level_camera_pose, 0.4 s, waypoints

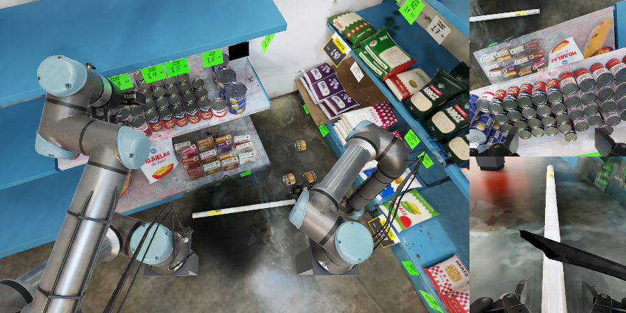R 292 1563 498, -76 64 -11, -15 0 99, 68. L -335 657 515, -1 88 47, -100 0 -3, 88. Camera 1589, -1 89 45, 100 2 0
R573891375424564489485500599068 L416664379499588547400500497088

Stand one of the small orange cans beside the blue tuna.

R574876379435576490483498599088
